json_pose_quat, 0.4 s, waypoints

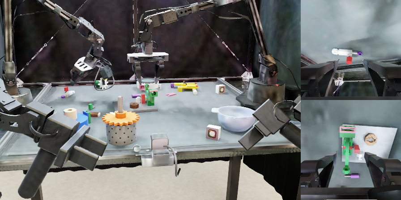R 48 -15 112, 4 1 -100, -17 99 0, 53. L 203 273 76, 27 48 -84, -92 38 -8, 46. Camera -1022 106 369, 95 -11 -30, -12 -99 0
{"right": {"position": [0.048, -0.015, 0.112], "rotation": [0.020, -0.084, 0.996, 0.004], "gripper": 0.053}, "left": {"position": [0.203, 0.273, 0.076], "rotation": [0.258, -0.544, 0.789, 0.125], "gripper": 0.046}}

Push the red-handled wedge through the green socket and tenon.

{"right": {"position": [0.058, -0.010, 0.101], "rotation": [-0.002, -0.052, 0.999, 0.000], "gripper": 0.054}, "left": {"position": [0.216, 0.294, 0.071], "rotation": [0.288, -0.527, 0.776, 0.193]}}
